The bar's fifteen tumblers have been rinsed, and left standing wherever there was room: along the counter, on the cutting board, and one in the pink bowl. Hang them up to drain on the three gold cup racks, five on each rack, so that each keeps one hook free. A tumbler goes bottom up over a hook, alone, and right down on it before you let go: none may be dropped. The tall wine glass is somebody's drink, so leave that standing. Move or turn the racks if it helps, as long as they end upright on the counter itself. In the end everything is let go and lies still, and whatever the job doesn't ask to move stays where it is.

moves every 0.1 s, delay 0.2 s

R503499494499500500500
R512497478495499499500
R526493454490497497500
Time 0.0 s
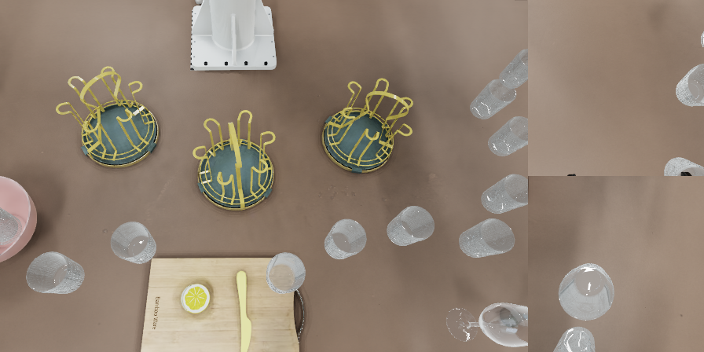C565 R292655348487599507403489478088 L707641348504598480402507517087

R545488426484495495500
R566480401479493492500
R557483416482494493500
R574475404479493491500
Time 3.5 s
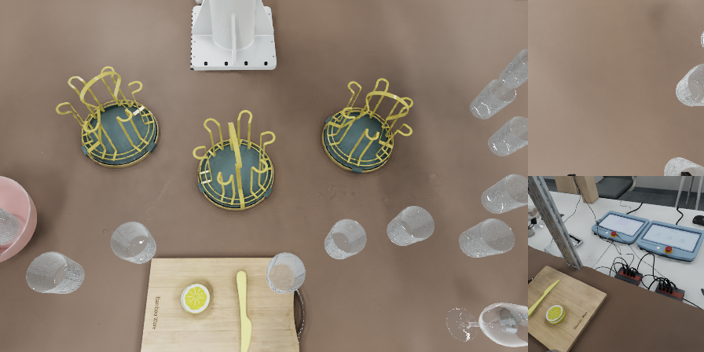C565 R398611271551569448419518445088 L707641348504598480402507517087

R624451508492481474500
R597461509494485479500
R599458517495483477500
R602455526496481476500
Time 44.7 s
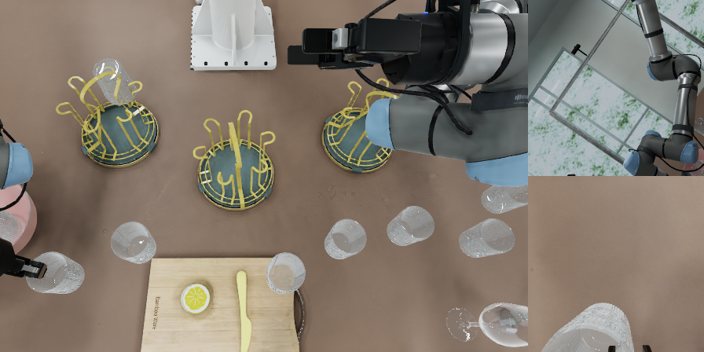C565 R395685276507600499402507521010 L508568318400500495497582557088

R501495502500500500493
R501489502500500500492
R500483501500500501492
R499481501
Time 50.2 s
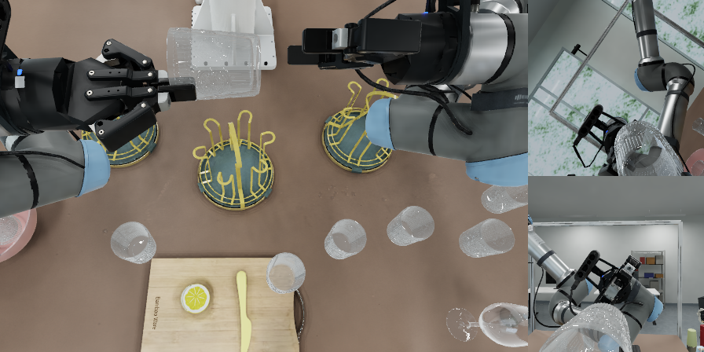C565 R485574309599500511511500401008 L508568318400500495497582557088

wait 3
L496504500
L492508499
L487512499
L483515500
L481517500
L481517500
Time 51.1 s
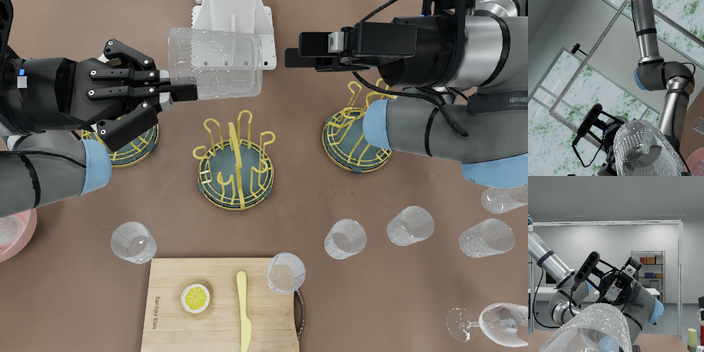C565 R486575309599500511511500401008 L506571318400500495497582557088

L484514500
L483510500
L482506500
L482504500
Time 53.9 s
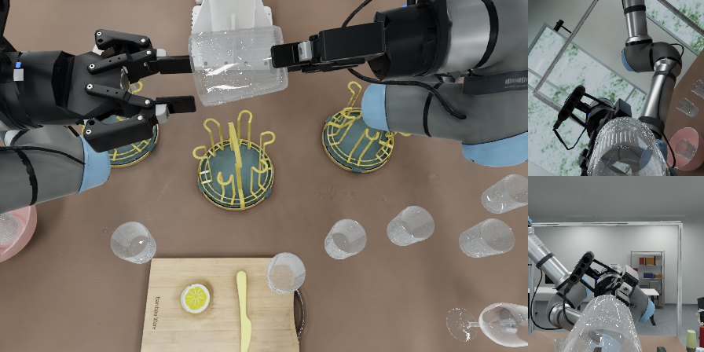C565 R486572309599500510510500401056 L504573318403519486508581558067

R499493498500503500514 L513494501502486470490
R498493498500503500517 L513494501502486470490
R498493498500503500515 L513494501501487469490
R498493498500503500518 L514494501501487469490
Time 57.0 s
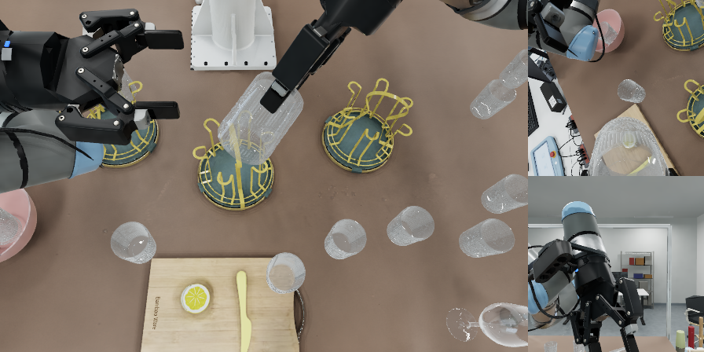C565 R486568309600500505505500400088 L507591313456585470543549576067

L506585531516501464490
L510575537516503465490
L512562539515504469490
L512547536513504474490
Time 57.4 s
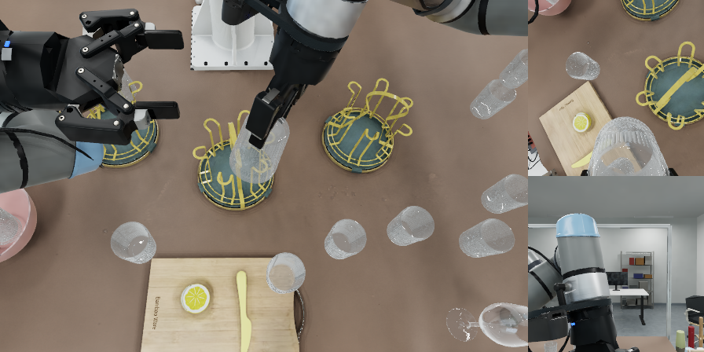C565 R486568309600500505505500400088 L507614318483597482553524581067

L510533529510504481490
L506519519506503487490
L504510511503502493490
L502505506502501496490
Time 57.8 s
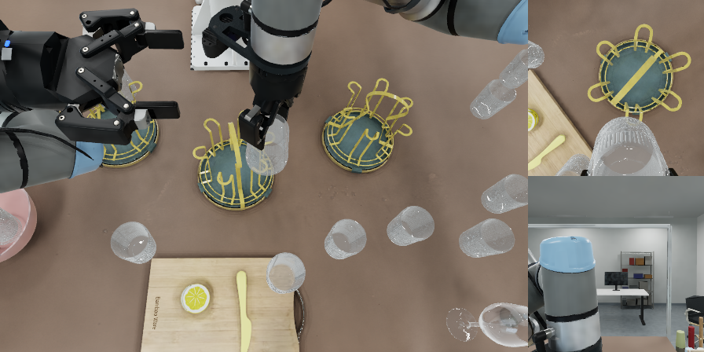C565 R486568309600500505505500400088 L510625326503600493559504581067

L501502503
hold
hold
hold
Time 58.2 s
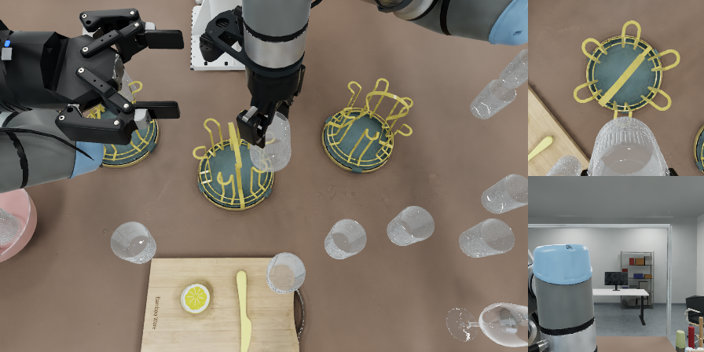C565 R486568309600500505505500400088 L510626328506600495559501581067

hold
hold
hold
L498505501
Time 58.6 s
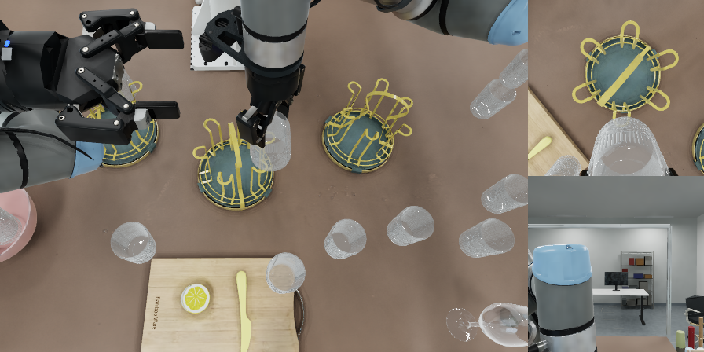C565 R486568309600500505505500400088 L510626328506600495559500580067

L496511501499501501490
L494516502
L495518502
L497521502
L498522501
L499524501
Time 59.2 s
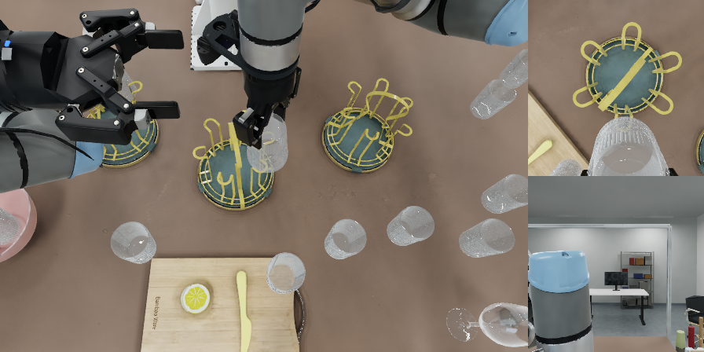C565 R486568309600500505505500400088 L508630328506600494560502580067

L500525500
L501526500
L501526500
L501526500
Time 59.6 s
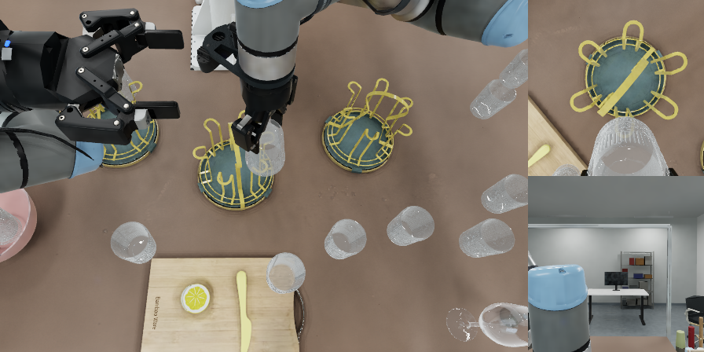C565 R486568309600500505505500400088 L508635328505600494560502580067

L501523500
L501523500
L501523500
L501524500
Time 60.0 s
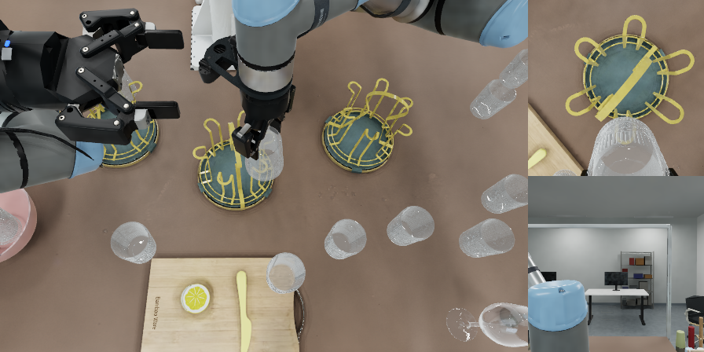C565 R486568309600500505505500400088 L508641328505600494560502580067

L501525500
L501526500
L501526500
L501526500
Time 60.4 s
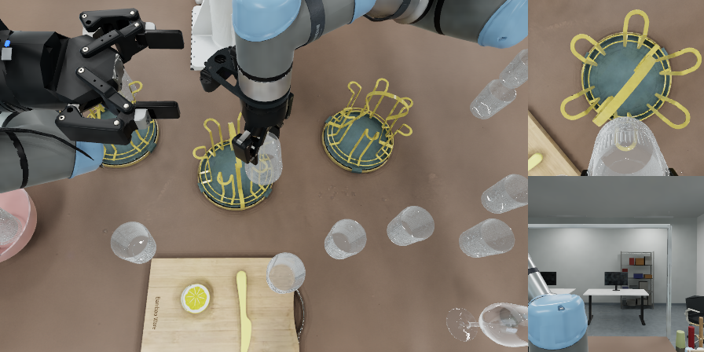C565 R486568309600500505505500400088 L508647329505600494560502580067

L502523500
L502523500
L502523500
L501524500
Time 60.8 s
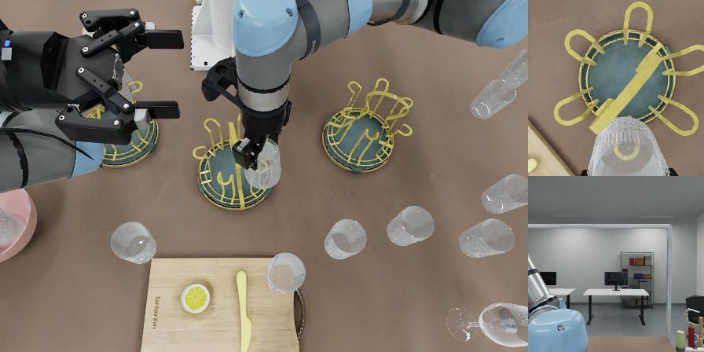C565 R486568309600500505505500400088 L508651329505600494560502580067

L501525500
L501526500
L501526500
L501526500
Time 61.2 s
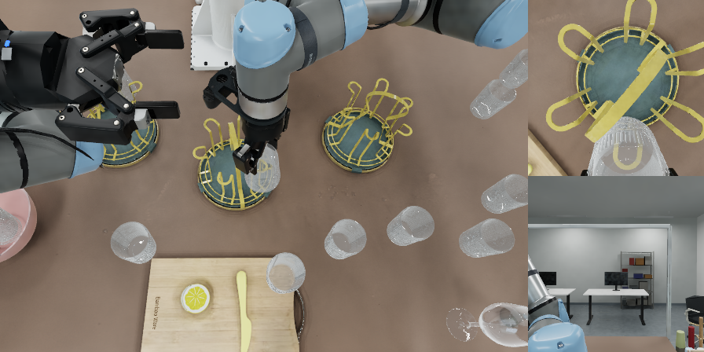C565 R486568309600500505505500400088 L508658329505600494560502580067

L501523500
L501520500
L502518500
L502515500
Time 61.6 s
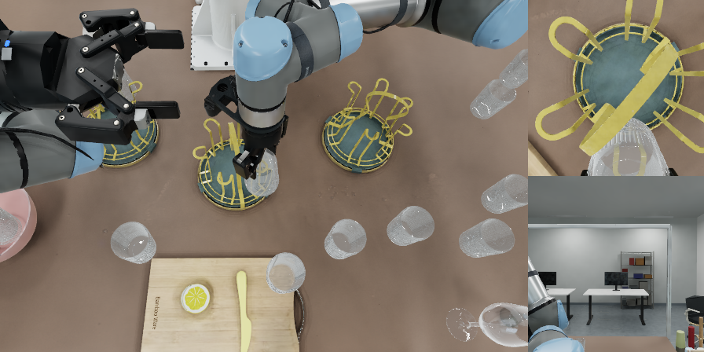C565 R486568309600500505505500400088 L508662329505600494560502580067

L502513500
L501510500
L501508500
L501506500500500501514
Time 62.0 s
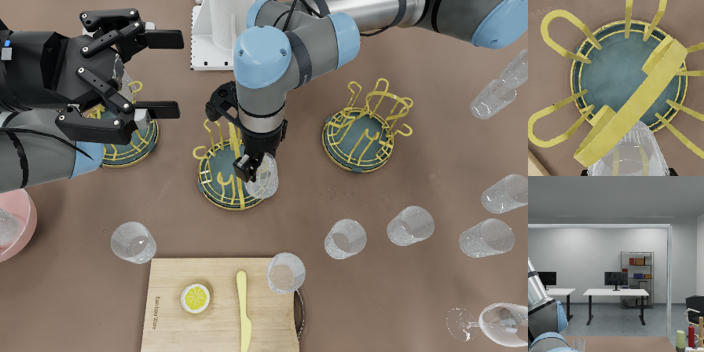C565 R486568309600500505505500400088 L508666329505600494560502580067

L501505500500500501513
L502503500500500501513
L501502500500500500512
L502495500500500500510
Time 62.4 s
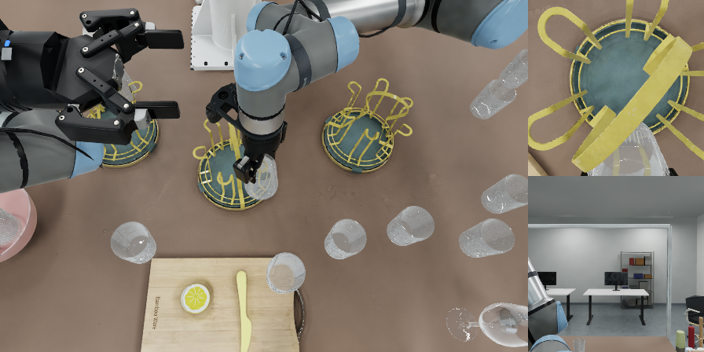C565 R486568309600500505505500400088 L508667328505600494560502580075

L502489500
L502483500
L501478499
L501475498
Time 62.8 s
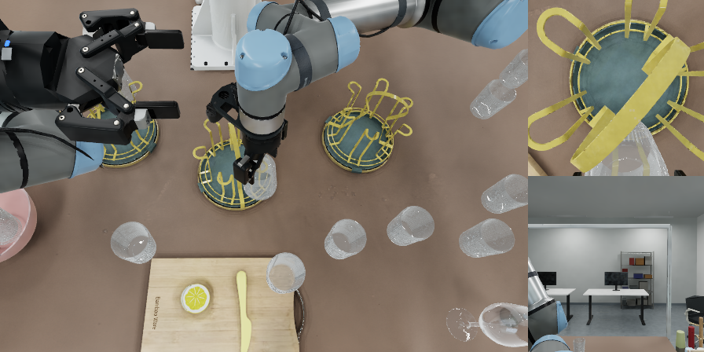C565 R486568309600500505505500400088 L508665329505600494560502580079

L500473498
L500473498
L500473499
L500479499
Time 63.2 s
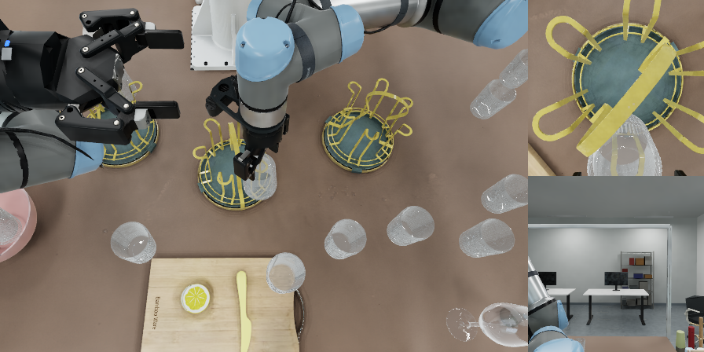C565 R486568309600500505505500400088 L508660329505600494560502580079

L501485499
L501491499
L501494498
L501496498
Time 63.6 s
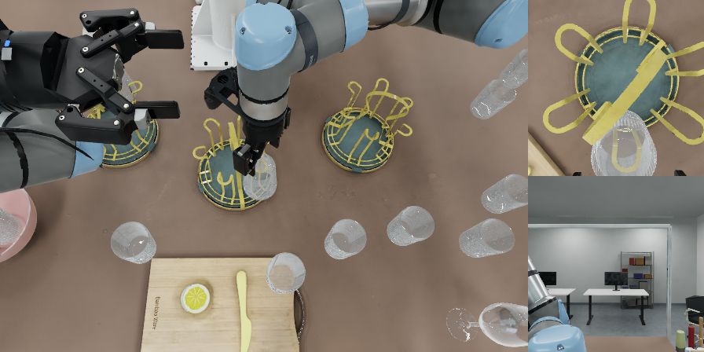C565 R486568309600500505505500400088 L508656329505600494560502580079

L500497498
L500498499
hold
hold
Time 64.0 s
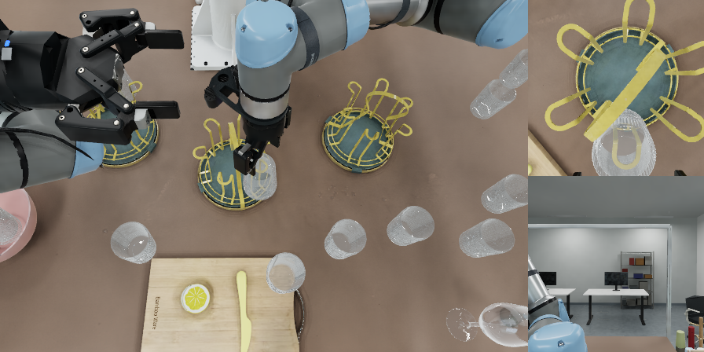C565 R486568309600500505505500400088 L508655329505600494560502580079

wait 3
L503501499500498500500
L511503495500494500500
L525506489500488500500
L541510483499480501500
L558514477499472501500
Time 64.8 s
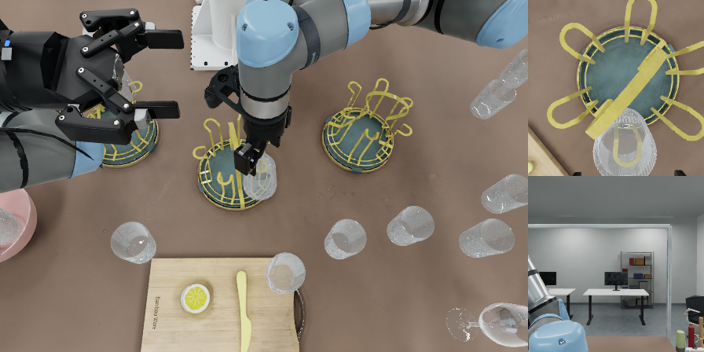C565 R486568309600500505505500400088 L509655328505600494558502581079

L574516473499464501500
L588517470498457502500
L599517470498451502500
L608516471498447502500
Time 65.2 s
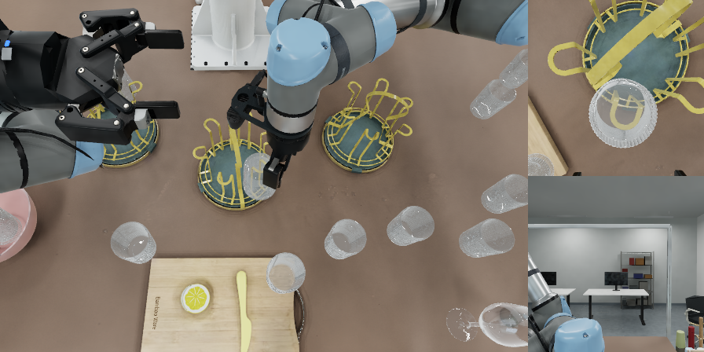C565 R486568309600500505505500400088 L527659321506600494532504595079

L614514473498445503500
L618512476498444503500
L618510481498444503500
L614507486498445503500
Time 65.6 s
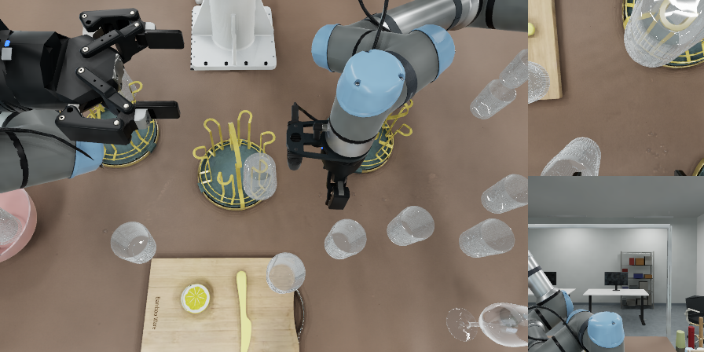C565 R486568309600500505505500400088 L550662315506600495493506600079

L607505490498448503500
L598503494498453503500
L585502498498459503500
L569501500498467502500
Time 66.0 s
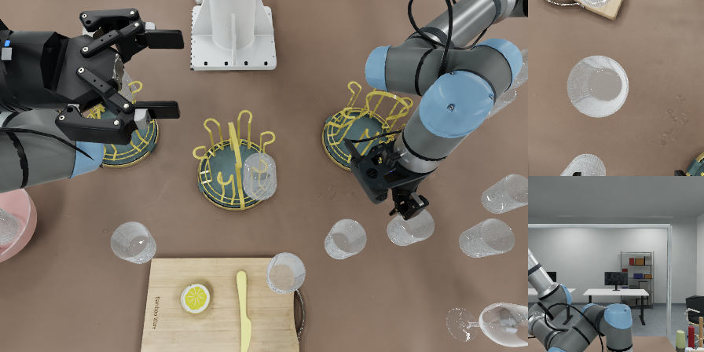C565 R486568309600500505505500400088 L577664312506600496449507586079

L551500501499476502500
L533500501499484501500
L519500501500491501500
L510501501500495500500
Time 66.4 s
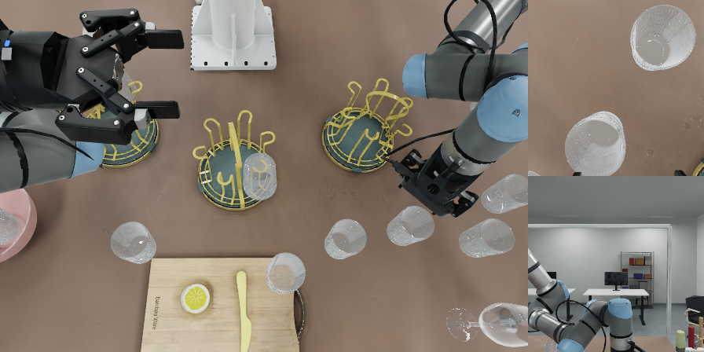C565 R486568309600500505505500400088 L592664312505600496429507570079

L505501501
L503501500
L502501500
hold
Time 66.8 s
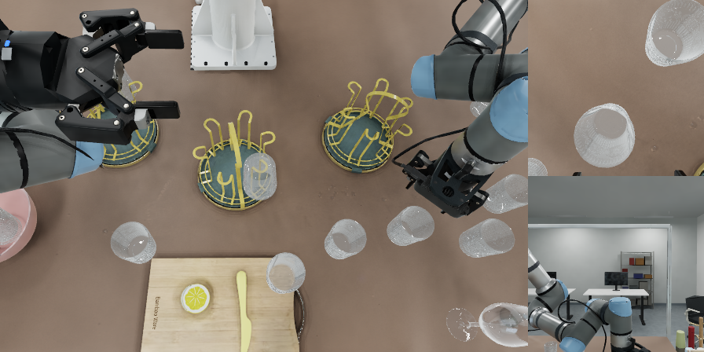C565 R486568309600500505505500400088 L594664312505600496426506567079

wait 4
L498504500500496500500
L492513498500485500500
L487521497500475501500
L483524497500473501500
L485519498500479501500
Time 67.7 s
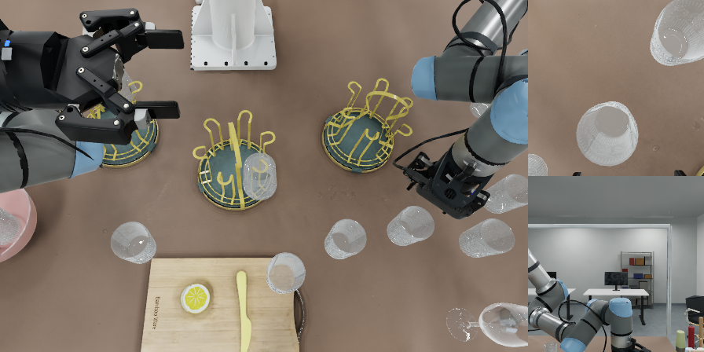C565 R486568309600500505505500400088 L594666311506600497419507559079

L489513499500486500500
L492507500500493500500
L494504500500496500500
L495502500
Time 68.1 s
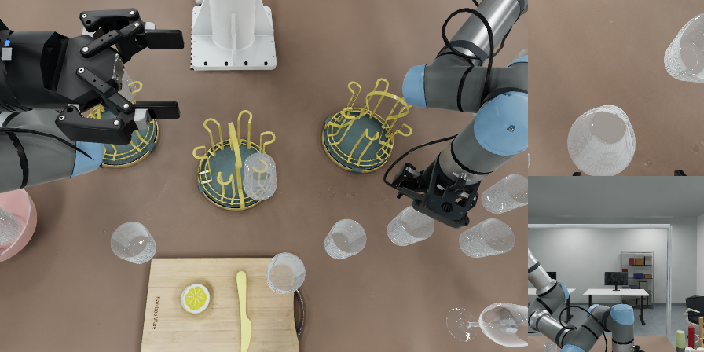C565 R486568309600500505505500400088 L592670311506600497411507546079

L496501501
L496501501
L497500501
hold
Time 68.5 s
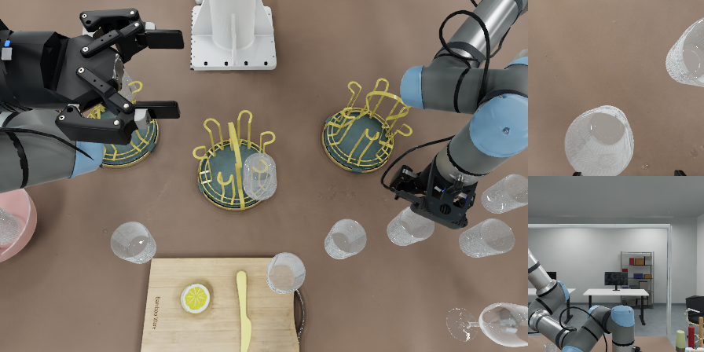C565 R486568309600500505505500400088 L592670311506600498411506545079

hold
hold
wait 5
L500506497500500500460
L499511495500500500460
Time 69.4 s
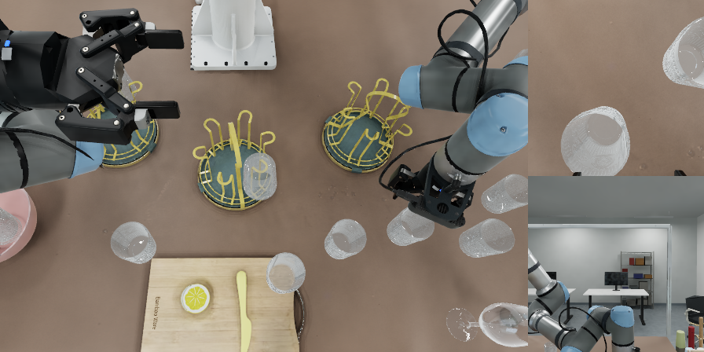C565 R486568309600500505505500400088 L591670311506600497411506545079

L498516492500500500460
L496520491
L495522490500500500472
L495519492500500500488
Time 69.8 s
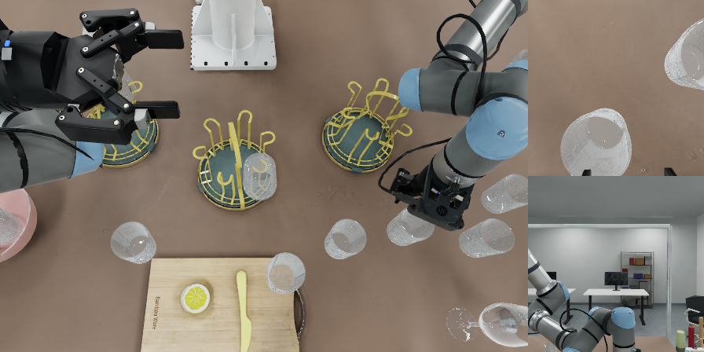C565 R486568309600500505505500400088 L591673310506600497411506545049

L496520494
L497521496
L498523498
L499525499
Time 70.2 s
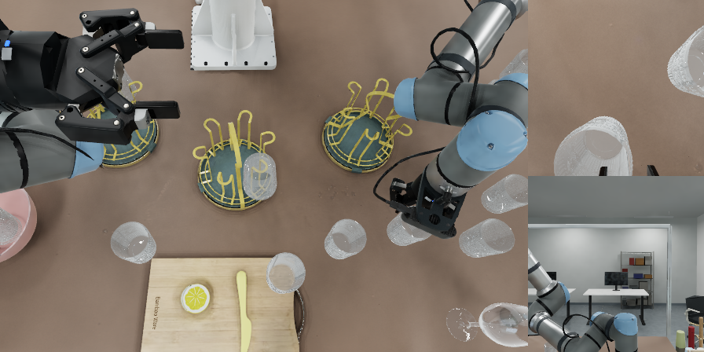C565 R486568309600500505505500400088 L590677308506600497411506545037

L499522500
L499519500
L499517500
L500514500500500500463
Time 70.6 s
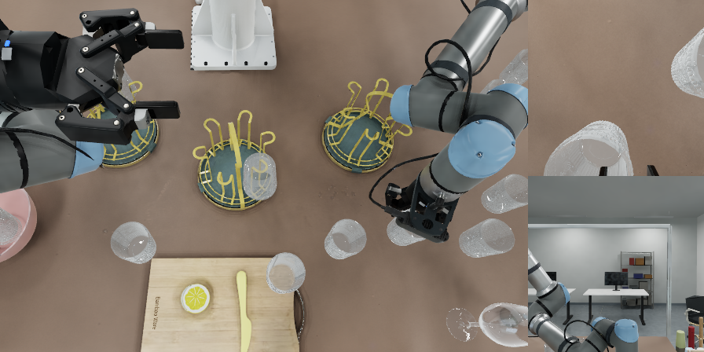C565 R486568309600500505505500400088 L590683308506600497411506545037

L500511500500500500463
L500507500500500500463
L500504500
L499502500500500500478
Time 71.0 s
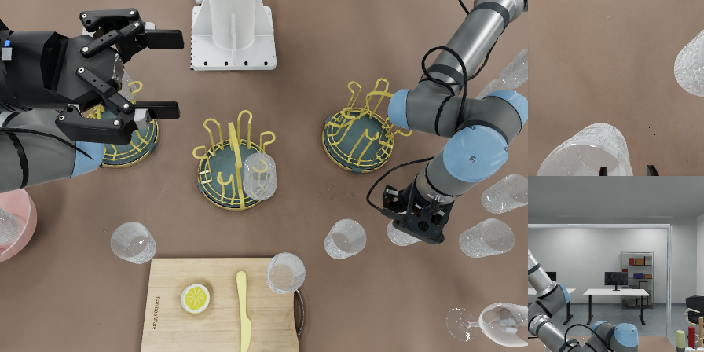C565 R486568309600500505505500400088 L590685308506600497411506545023

L499500500500500500492
L499494500500500500492
L499488500500500500492
L500482501
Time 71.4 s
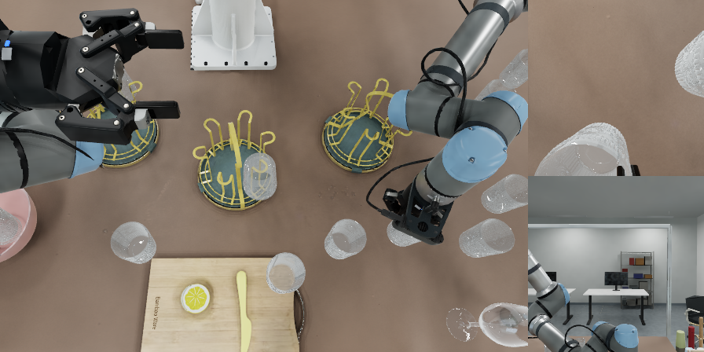C565 R486568309600500505505500400088 L590686308506600497411506545008

L500478500
L502475499
L502475499
L502474499
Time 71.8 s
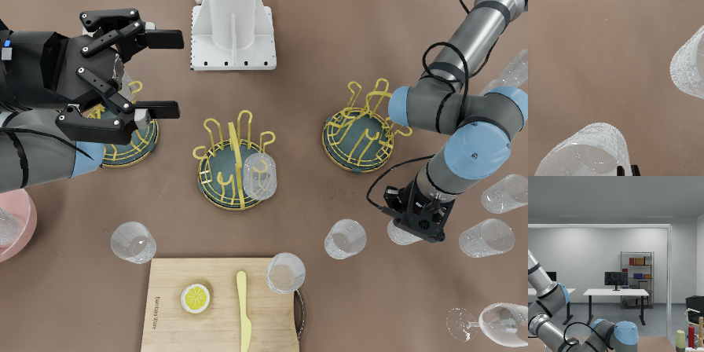C565 R486568309600500505505500400088 L589681308506600497411506546008

L502475499
L502475499
L502475499
L501474499
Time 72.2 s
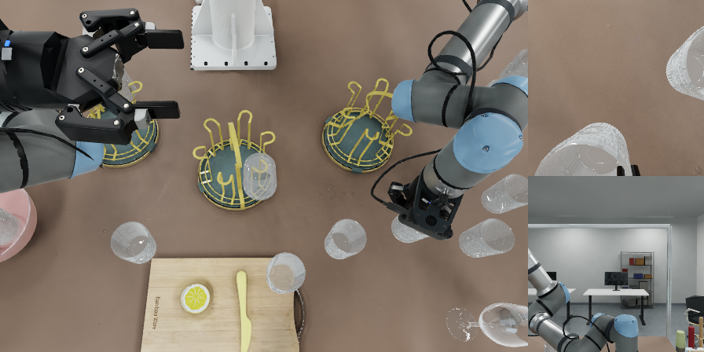C565 R486568309600500505505500400088 L589676308506600497411506546008

L501474499
L501473499
L500473499
L501473499
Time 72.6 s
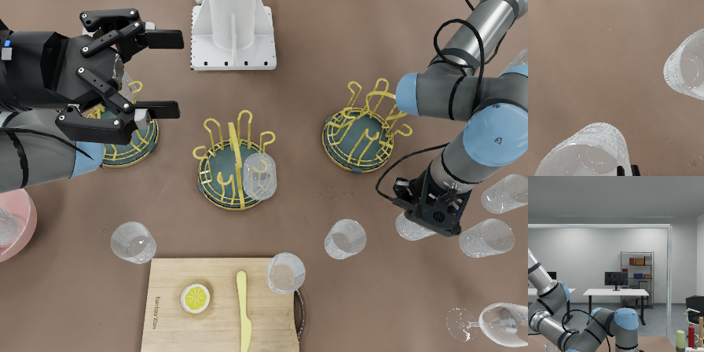C565 R486568309600500505505500400088 L589669308506600498411506545008

L501474499
L501480499
L500486499
L500491499
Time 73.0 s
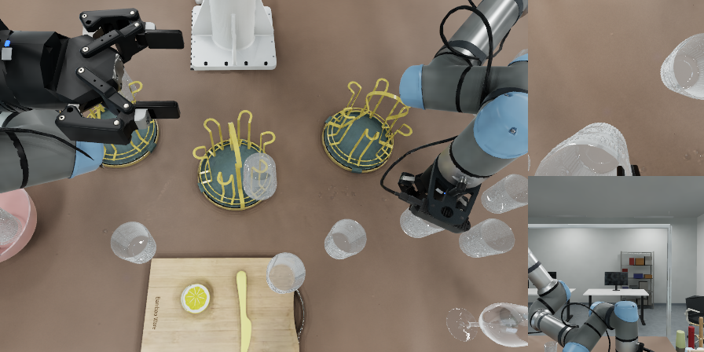C565 R486568309600500505505500400088 L589664308506600498411506545008

L500495499
L500497499
hold
hold
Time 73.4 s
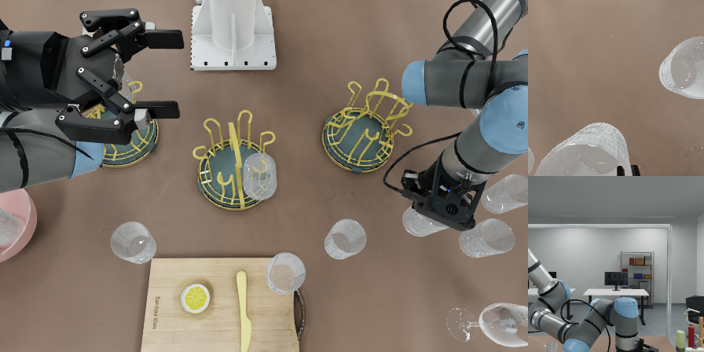C565 R486568309600500505505500400088 L589662308506600497411506545008

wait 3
L499501499
L495500496498501501492
L489497491497502503492
L481494486494503505492
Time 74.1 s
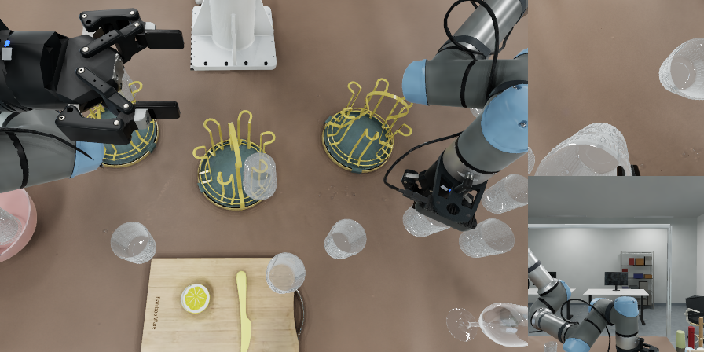C565 R486568309600500505505500400088 L589662308506600497411506545008

L472491480492505507492
L463487475489506509492
L455482471487507512492
L446477468485509514492
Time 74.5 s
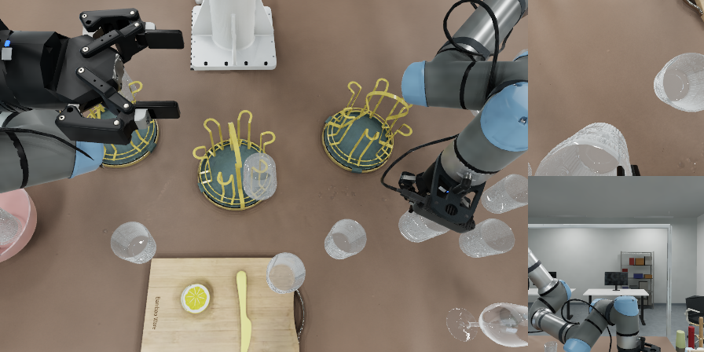C565 R486568309600500505505500400088 L584660304501600492412505548008

L439472467484510516492
L432466467482511518492
L427459469481512520492
L423453472480513522492
